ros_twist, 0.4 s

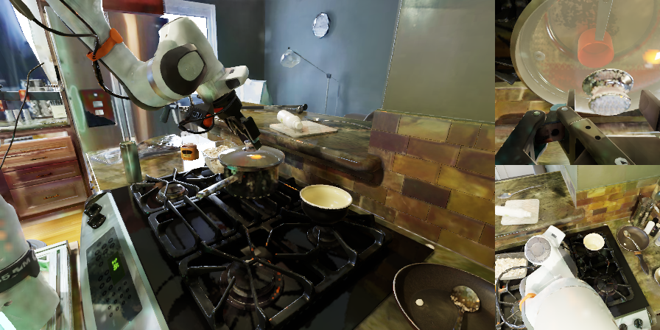R 571 16 194, 54 -7 -84, 9 100 -2, 66. Camera 170 -539 394, 53 77 -36, 82 -57 -1

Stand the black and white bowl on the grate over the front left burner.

twist: {linear: {x: -0.011, y: -0.010, z: 0.056}, angular: {x: 0.04, y: 0.09, z: -0.02}}
gripper: {position: 0.070}
